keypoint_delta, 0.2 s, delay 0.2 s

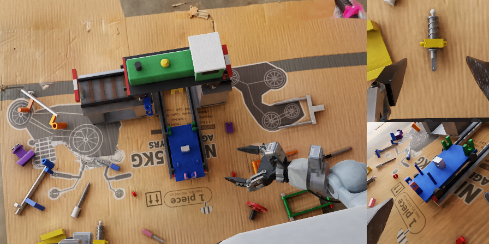R 126 1112 199, -88 41 21, 39 41 82, 101. L -225 1115 -24, -1 96 27, 100 0 3, 70. Camera 1206, 0 96 27, 100 0 0

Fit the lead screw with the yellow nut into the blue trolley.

R500500500500500500500500500 L499530507496499501505500501
